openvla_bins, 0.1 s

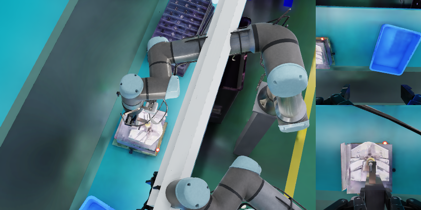R -92 43 1535, -3 35 94, -30 89 -34, 36. L -44 288 1229, -44 24 86, -30 87 -40, 88. Camera 1660, 0 -40 -92

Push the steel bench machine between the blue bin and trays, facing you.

128 128 128 126 129 128 1 128 128 128 128 128 128 255
